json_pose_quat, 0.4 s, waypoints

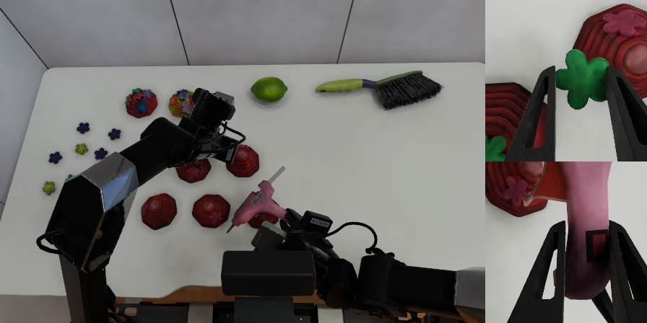R 194 -43 140, 73 34 -59, 68 -44 58, 24. L 383 93 82, 46 -20 -86, -40 -92 0, 28. Camera -13 -1 846, 42 6 -91, 2 -100 -5
{"right": {"position": [0.194, -0.043, 0.140], "rotation": [0.082, 0.724, 0.521, 0.445], "gripper": 0.024}, "left": {"position": [0.383, 0.093, 0.082], "rotation": [0.053, 0.945, -0.196, 0.255], "gripper": 0.028}}

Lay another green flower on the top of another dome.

{"right": {"position": [0.194, -0.043, 0.142], "rotation": [0.080, 0.724, 0.520, 0.447], "gripper": 0.000}, "left": {"position": [0.381, 0.084, 0.078], "rotation": [0.056, 0.943, -0.206, 0.254], "gripper": 0.010}}
